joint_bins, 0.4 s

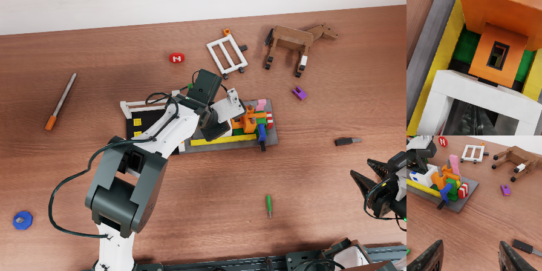R joints -67 61 44 -79 -63 -98, 189 -302 218, 79 41 -45, 46 -89 1, 43. L joints -30 120 80 -27 16 36, 384 -25 47, 18 -43 -89, -93 -36 -1, 0. Camera 49 61 910, 33 -4 -94, -8 -100 1

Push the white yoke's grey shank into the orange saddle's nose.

128 128 128 128 128 128 112 125 131 132 128 127 127 0
